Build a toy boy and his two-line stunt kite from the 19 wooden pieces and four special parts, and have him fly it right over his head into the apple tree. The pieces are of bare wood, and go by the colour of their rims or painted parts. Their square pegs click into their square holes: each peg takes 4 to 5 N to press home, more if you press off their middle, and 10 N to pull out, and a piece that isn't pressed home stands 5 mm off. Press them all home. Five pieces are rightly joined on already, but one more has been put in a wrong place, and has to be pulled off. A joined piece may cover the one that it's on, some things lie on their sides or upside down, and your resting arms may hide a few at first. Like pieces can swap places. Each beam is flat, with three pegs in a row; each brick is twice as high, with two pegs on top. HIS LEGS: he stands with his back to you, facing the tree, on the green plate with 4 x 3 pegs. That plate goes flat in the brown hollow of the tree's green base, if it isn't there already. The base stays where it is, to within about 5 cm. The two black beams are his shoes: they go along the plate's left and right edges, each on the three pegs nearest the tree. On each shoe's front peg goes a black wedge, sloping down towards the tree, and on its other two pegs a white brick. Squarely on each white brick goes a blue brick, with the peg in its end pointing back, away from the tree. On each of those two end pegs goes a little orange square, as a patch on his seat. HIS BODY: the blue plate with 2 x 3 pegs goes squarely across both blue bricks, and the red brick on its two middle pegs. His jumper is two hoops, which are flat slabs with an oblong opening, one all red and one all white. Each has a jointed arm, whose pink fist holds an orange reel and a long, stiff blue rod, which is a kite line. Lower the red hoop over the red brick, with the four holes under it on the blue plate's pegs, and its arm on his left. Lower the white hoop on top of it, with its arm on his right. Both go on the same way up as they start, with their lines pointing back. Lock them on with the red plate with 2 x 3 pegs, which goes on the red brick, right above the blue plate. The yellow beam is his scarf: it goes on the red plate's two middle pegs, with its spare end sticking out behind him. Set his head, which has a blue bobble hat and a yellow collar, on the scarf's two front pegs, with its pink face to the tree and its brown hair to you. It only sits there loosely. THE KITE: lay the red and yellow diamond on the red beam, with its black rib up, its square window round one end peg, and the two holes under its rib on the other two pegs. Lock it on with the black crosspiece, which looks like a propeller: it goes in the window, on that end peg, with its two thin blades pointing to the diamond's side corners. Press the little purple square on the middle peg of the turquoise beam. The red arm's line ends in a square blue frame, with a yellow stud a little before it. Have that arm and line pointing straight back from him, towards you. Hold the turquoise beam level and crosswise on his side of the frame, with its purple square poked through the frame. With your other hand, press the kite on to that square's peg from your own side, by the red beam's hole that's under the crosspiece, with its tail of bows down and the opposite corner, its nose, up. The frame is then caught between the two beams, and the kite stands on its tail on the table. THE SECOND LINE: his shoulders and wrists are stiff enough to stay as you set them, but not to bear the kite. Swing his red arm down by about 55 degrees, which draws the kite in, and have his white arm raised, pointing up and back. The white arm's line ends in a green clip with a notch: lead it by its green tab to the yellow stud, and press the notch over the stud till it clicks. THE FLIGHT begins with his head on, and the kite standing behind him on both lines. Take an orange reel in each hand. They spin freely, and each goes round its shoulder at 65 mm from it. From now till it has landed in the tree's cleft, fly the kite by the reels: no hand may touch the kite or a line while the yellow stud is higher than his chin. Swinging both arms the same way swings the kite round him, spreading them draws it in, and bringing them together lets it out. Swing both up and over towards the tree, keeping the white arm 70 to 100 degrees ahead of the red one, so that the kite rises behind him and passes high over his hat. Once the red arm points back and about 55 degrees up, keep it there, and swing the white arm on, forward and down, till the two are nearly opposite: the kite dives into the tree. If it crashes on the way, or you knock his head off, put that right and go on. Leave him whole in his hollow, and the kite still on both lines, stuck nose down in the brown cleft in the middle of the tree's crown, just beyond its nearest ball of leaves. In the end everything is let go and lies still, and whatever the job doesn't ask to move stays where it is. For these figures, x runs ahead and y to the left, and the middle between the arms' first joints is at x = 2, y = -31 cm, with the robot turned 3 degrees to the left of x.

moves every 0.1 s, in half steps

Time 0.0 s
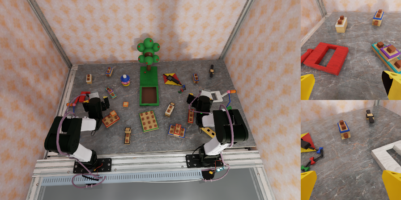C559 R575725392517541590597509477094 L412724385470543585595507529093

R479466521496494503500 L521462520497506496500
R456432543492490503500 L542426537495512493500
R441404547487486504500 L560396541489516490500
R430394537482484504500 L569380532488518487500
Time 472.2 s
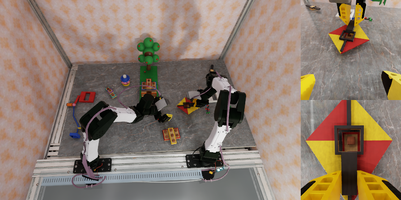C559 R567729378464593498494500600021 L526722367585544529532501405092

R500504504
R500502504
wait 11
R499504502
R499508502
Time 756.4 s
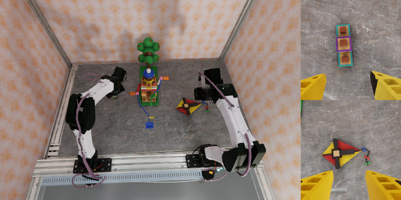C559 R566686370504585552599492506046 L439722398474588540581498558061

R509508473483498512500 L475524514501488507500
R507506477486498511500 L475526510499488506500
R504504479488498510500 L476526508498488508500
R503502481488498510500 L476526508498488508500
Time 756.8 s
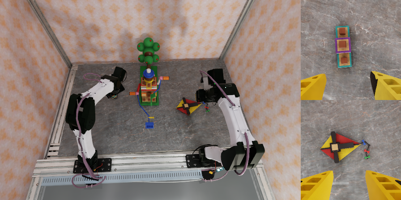C559 R568688367502589545600495505046 L439722399474587541581497558061

R504502482488498510500 L476526508498488508500
R505502480488500510500 L476526508498490508500
R503498486491498509500 L476526508498490508500
R499496488494498508500 L476526508498490508500
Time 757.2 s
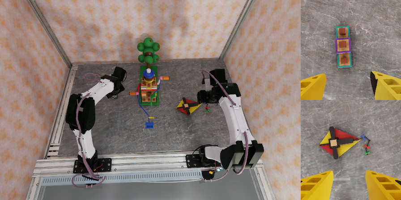C559 R570689365501591541600497504046 L439722399474587541581497559061

R495492493496498507500 L476526508498490508500
R494492495499498506500 L476526508498490508500
R496492496499498506500 L476526508498490508500
R496492496499498506500 L479524507499490506500
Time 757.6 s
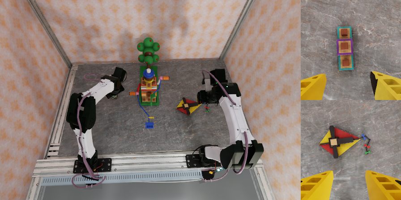C559 R570690365501592540600497504046 L437724400471587540580499560061

R496492496499498506500 L485512504500494504500
R496492496499498506500 L492502503
R496492496499498506500 L496498503
R497492496 L497500501
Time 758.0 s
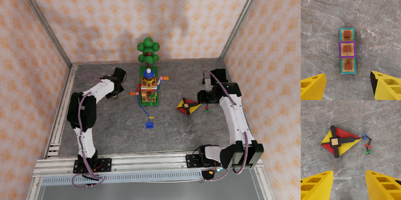C559 R569689364499592540600499504046 L436725400469587540579500562061

R497494496
R499498497
R499498497
hold
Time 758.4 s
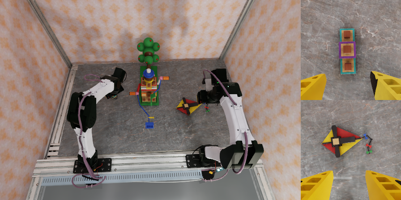C559 R569689364498592540600500505046 L436725400469586540579500562061

hold
L495514502
L493526505
L491538509
L492544512
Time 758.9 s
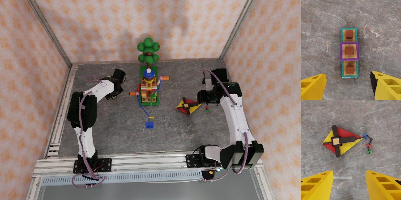C559 R569688364498592540600500505046 L435729400468586539578500563061

L493540514500500500500
L497532514
L497524514
L500516509
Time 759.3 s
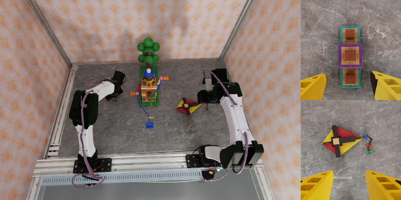C559 R569688364498592540600500505046 L434734402468586539577500564061

L500516509
L501516507
L499520506
L497522505
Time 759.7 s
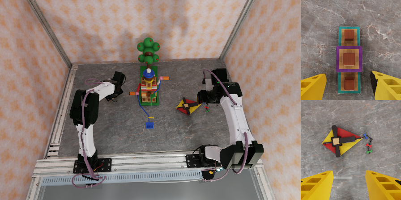C559 R569688364498592540600500505046 L433736403468586539577499564061

L497520505
L500514504
L503508504
L504504502
